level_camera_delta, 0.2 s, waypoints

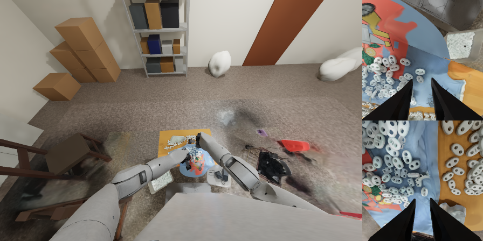R 160 1032 340, 0 100 -7, 16 7 98, 27. L 17 1027 207, 3 100 -2, -92 2 -40, 35. Base. Camera 1072, -1 84 54, 100 2 0

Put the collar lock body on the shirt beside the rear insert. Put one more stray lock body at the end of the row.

R497503503501499500501 L506503501500499498502 B500500500
